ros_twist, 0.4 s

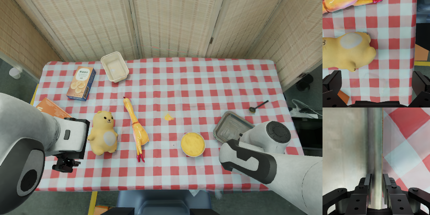R 378 -342 43, 0 0 -100, -81 59 0, 14. L 332 252 319, 1 0 -100, -100 0 -1, 85. Camera 246 -14 864, 38 2 -92, 2 -100 -2

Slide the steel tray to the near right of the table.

right_twist: {linear: {x: -0.047, y: -0.041, z: -0.003}, angular: {x: 0.00, y: 0.01, z: -0.17}}
right_gripper: {position: 0.000}
left_twist: {linear: {x: 0.000, y: 0.000, z: 0.000}, angular: {x: 0.00, y: 0.00, z: 0.00}}
left_gripper: {position: 0.085}
